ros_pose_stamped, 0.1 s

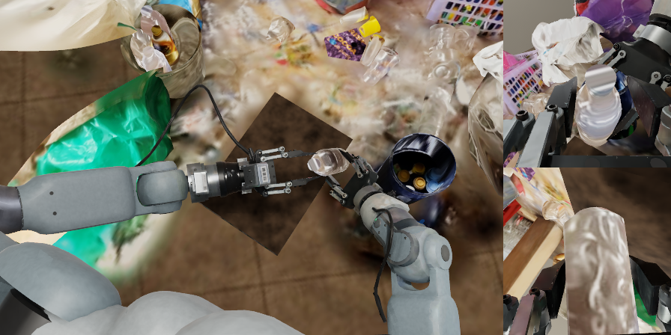R 460 36 243, 48 66 -58, -84 15 -52, 55. L 399 70 338, 62 -78 -7, -76 -58 -28, 44. Camera 113 52 1189, 25 14 -96, 48 -88 0
right_pose: {position: {x: 0.4600, y: 0.0360, z: 0.2434}, orientation: {x: -0.648, y: 0.607, z: 0.059, w: 0.456}}
right_gripper: {position: 0.0548}
left_pose: {position: {x: 0.3990, y: 0.0703, z: 0.3376}, orientation: {x: 0.606, y: -0.408, z: 0.650, w: 0.207}}
left_gripper: {position: 0.0441}

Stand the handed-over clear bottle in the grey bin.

right_pose: {position: {x: 0.4599, y: 0.0360, z: 0.2432}, orientation: {x: -0.648, y: 0.607, z: 0.059, w: 0.456}}
right_gripper: {position: 0.0143}
left_pose: {position: {x: 0.4006, y: 0.0680, z: 0.3366}, orientation: {x: 0.605, y: -0.412, z: 0.651, w: 0.204}}
left_gripper: {position: 0.0000}
